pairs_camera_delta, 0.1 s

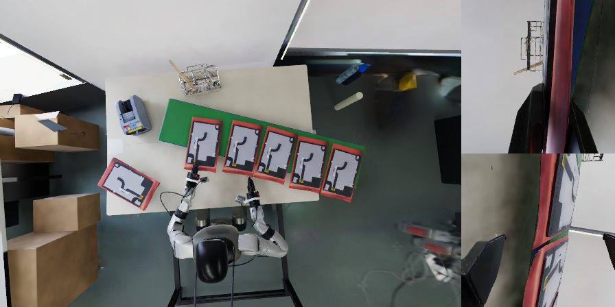R 97 146 1078, -19 -89 42, -7 -41 -91, 83. L -176 44 1094, 24 -97 10, 1 11 99, 7. Camera 1199, 0 -6 -100

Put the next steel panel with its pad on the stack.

R: position x=+0 y=+0 z=+0 rotation rx=-0.1 ry=+0.0 rz=+0.0 | L: position x=-55 y=+43 z=-29 rotation rx=+2.9 ry=-1.5 rz=-14.5 grip=-7
